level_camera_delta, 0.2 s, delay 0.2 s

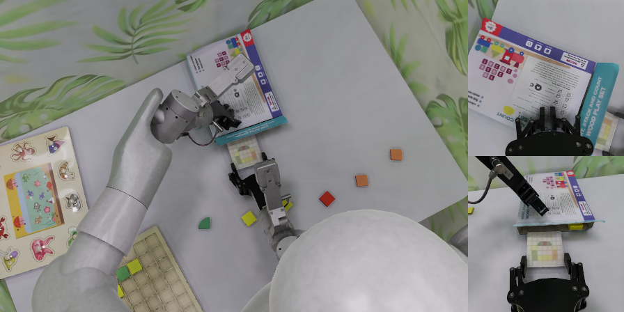R 36 1096 270, -30 45 84, 94 0 34, 65. L -16 1073 389, 37 85 37, 70 1 -71, 9. Camera 1124, 0 97 26, 100 0 0

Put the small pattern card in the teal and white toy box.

R496499512500500500497 L497510494497499501501
